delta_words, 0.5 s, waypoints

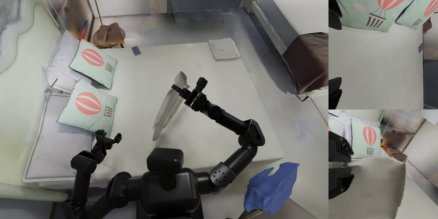R 57 872 675, -46 46 76, 68 73 -3, 9. L -382 1115 471, 8 57 82, 100 -3 -8, 82. Camera 1394, -1 86 51, 100 2 0

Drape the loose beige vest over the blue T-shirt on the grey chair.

R right 56 up 5 away 11 tipaway 2 ccw 2 tipright 1 close 9 L tipaway 0
